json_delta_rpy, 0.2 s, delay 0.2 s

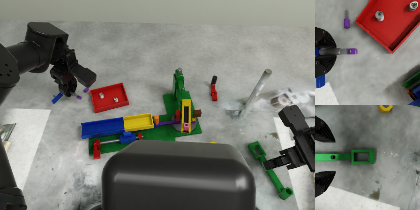R 318 -348 67, 24 9 -97, 35 -94 0, 55. L 592 391 60, 9 17 -98, -88 47 0, 14. Camera -20 18 833, 59 2 -81, 4 -100 0

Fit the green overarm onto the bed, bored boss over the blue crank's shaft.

{"right": {"grip": 0.53}, "left": {"position": {"x": -6.7, "y": -22.1, "z": 11.9}, "rotation": {"roll": -5.8, "pitch": 1.7, "yaw": 0.3}, "grip": 0.00}}
